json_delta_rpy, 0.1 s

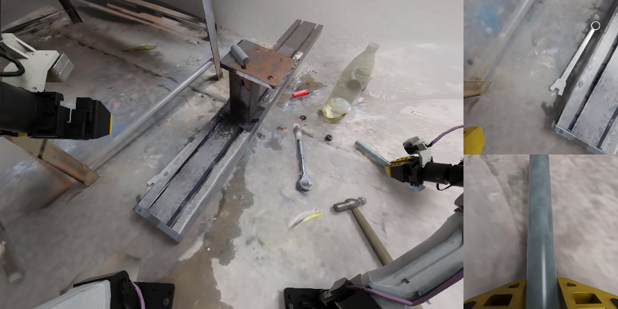R 375 -522 20, 56 45 -69, 57 -82 -8, 18. L 273 276 322, 48 1 -88, 1 -100 -1, 94. Camera 57 -12 577, 53 3 -84, 3 -100 -1

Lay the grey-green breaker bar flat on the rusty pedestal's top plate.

{"right": {"position": {"x": 2.0, "y": 13.5, "z": 30.9}, "rotation": {"roll": 0.3, "pitch": -1.5, "yaw": -0.1}, "grip": 0.00}}
